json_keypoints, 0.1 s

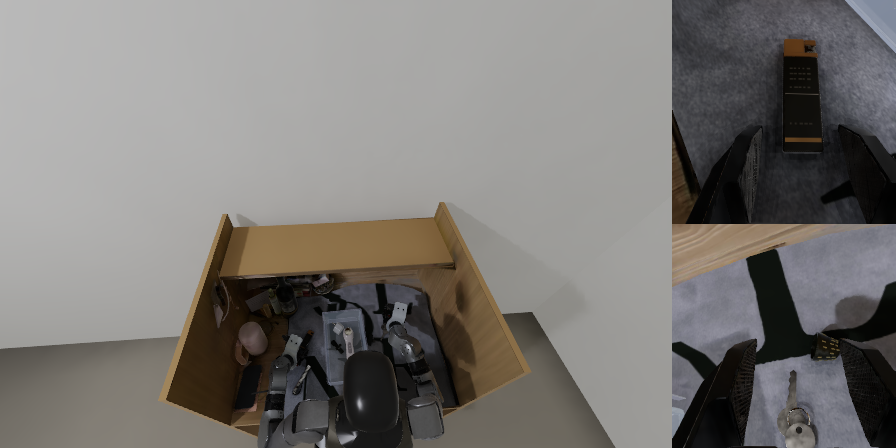R 383 -140 90, 82 -5 -56, -19 -97 -18, 47. L 267 220 23, 66 -34 -67, -43 -90 4, 45. Camera -93 65 1111, 69 2 -72, 1 -100 -2
{"right": {"points": [284.4, -134.2, 158.0, 389.5, -108.1, 96.6, 377.1, -172.7, 84.4]}, "left": {"points": [187.4, 260.6, 102.5, 253.2, 190.2, 23.9, 281.1, 249.4, 21.5]}}

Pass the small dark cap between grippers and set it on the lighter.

{"right": {"points": [296.4, -135.1, 149.8, 403.4, -119.8, 87.9, 381.9, -180.7, 71.6]}, "left": {"points": [179.2, 260.7, 132.2, 252.8, 194.5, 56.7, 280.5, 255.0, 60.0]}}
